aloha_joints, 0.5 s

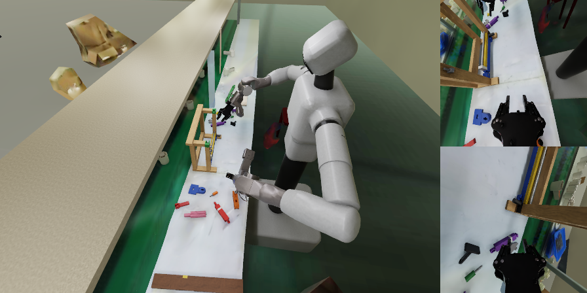R joints 15 68 -33 -108 -24 3 43, 460 -270 79, 55 28 -79, 73 29 62, 32. L joints -53 83 87 -117 -20 -2 -31, 328 185 72, 23 -64 -73, -94 3 -33, 35. Camera 303 798 906, 10 -70 -71, -99 -15 0
[-0.919, 1.454, 1.515, -2.036, -0.341, -0.031, -0.546, 0.50, 0.270, 1.195, -0.583, -1.889, -0.418, 0.054, 0.756, 0.46]

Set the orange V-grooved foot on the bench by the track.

[-0.868, 1.583, 1.535, -1.784, -0.680, -0.197, -0.791, 0.51, 0.270, 1.195, -0.583, -1.889, -0.418, 0.054, 0.756, 0.47]
